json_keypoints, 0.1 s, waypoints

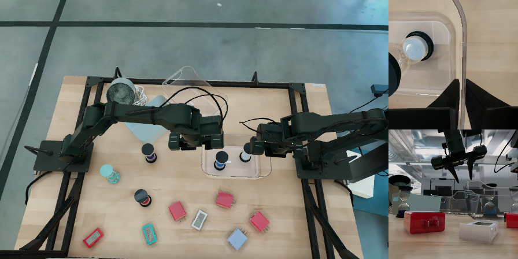R 0 -278 98, -1 13 -99, -1 -99 -13, 4. L 6 -25 137, 2 -27 -96, 4 96 -27, 41. Camera -331 2 1014, 42 0 -91, 2 -100 1
{"right": {"points": [1.5, -294.6, 216.5, 0.0, -266.4, 99.2, -0.4, -290.5, 95.9]}, "left": {"points": [3.8, 6.9, 252.4, 7.4, 4.0, 128.6, 5.3, -54.6, 145.0]}}

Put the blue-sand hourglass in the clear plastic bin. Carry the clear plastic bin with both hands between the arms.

{"right": {"points": [2.0, -295.3, 216.8, -0.1, -268.9, 99.3, -0.4, -288.7, 96.6]}, "left": {"points": [6.0, 8.7, 251.1, 6.3, 7.1, 127.5, 6.7, -50.4, 142.6]}}
